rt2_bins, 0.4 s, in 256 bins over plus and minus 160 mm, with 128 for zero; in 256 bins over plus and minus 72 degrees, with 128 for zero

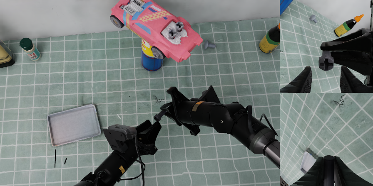R 310 -48 134, 34 51 -79, -70 -43 -58, 11. L 264 1 146, 66 -70 -27, -34 -60 72, 31. Camera 91 49 953, 32 -3 -95, -10 -100 0

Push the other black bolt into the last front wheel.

0 128 128 128 128 128 128 255 132 123 126 128 128 128 176
